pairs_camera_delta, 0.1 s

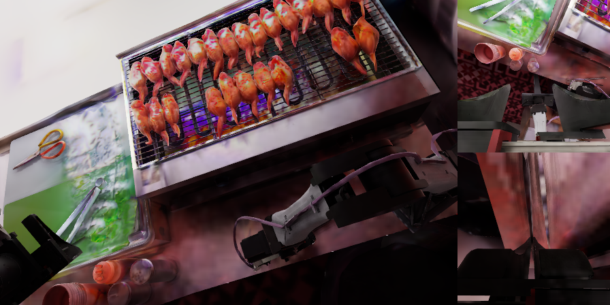R 217 221 815, 34 30 89, -44 -79 43, 4. L -318 206 539, -2 -3 100, 78 -63 0, 87. Camera 890, -27 -34 -90

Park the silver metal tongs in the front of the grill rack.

R: position x=+11 y=-9 z=+4 rotation rx=+1.4 ry=+2.1 rz=+0.3 grip=-4 | L: position x=+0 y=+0 z=+0
